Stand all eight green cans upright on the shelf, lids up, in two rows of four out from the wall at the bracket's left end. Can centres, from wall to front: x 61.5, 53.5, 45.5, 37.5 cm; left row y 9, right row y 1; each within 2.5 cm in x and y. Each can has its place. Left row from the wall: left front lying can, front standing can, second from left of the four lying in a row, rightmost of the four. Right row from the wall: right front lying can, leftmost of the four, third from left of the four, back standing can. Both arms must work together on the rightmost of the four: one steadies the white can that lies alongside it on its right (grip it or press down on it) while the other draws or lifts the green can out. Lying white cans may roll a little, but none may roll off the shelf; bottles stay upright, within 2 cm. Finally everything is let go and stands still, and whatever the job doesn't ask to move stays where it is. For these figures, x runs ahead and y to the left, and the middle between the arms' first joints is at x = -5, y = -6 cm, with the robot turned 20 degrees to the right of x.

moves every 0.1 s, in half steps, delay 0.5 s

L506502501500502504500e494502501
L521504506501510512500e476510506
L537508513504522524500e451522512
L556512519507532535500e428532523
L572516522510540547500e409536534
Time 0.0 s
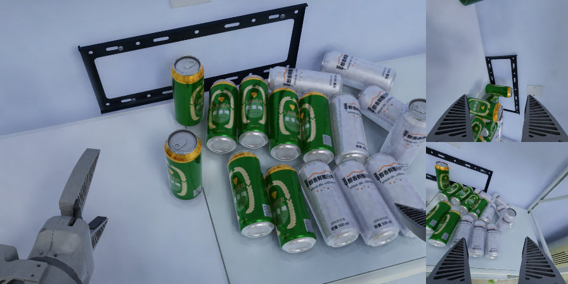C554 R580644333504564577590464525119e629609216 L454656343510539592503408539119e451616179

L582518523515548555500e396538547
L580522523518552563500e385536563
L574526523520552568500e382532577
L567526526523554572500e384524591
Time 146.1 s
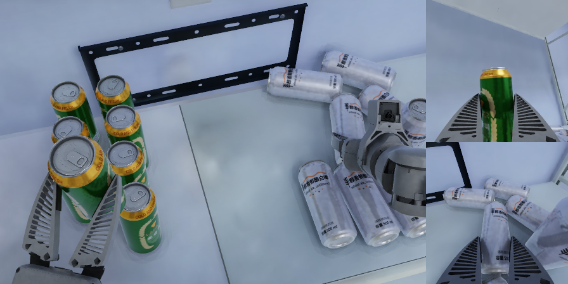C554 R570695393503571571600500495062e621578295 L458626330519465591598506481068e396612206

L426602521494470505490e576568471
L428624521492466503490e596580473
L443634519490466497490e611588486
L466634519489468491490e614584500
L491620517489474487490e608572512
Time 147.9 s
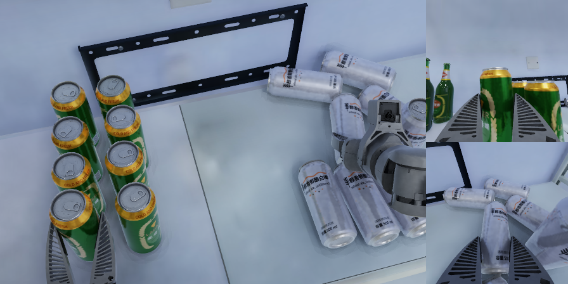C554 R570695393503571571600500495062e621578295 L443673336482478596598503519068e433639203

L499516506
L499518508
L501514508500502502490
L500510504
L500508500
L498508500
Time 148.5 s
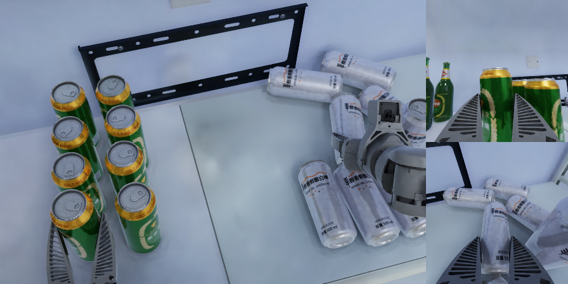C554 R570695393503571571600500495062e621578295 L443675337482479596598503519068e433640204

L498508500
R500500500500500500514 L498502498502500500514
R500500500500500500509 L498498498502500500512
R500500500500500500508 L496498498500500500510
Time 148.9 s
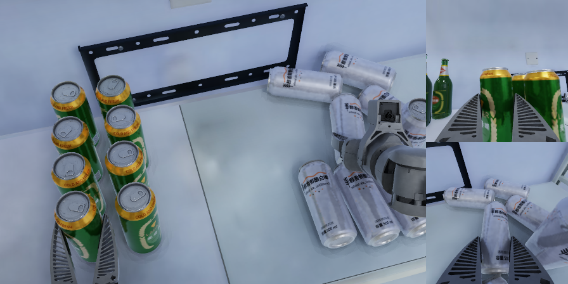C554 R570695393503571571600500495062e621578295 L444678338483479596598504519068e433642206

R500500500 L496502498
L496506498
L496508498
R500488500 L497500488
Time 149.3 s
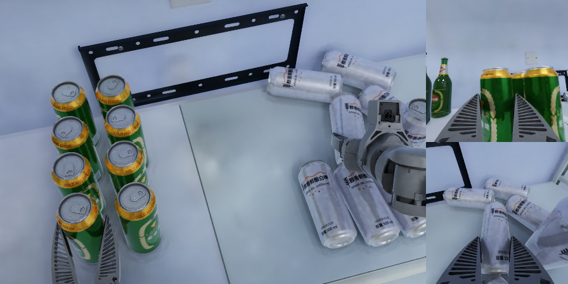C554 R570695393503571571600500495069e621578295 L444679338483478596598504518078e433642207

R500476500 L500492478496498498500
R502472500e502474500 L502488474
R504474498e502472498 L505490471496500498500
R500470500 L508490473494500499500
